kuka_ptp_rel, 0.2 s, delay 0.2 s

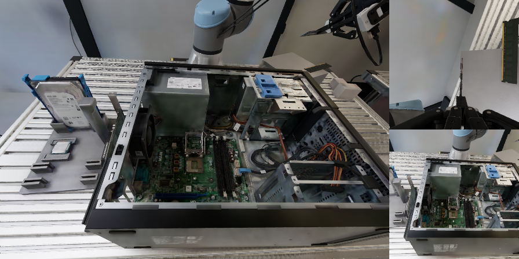R joints 133 -86 105 -68 -77 106, 349 -96 213, -28 63 -72, 26 -67 -69, 3. Camera -107 -668 385, 9 65 -75, 100 -5 7

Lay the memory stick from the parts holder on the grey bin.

PTP_REL {A1 2.05, A2 4.34, A3 0.12, A4 -3.42, A5 1.75, A6 0.19}
GRIP(0.2)
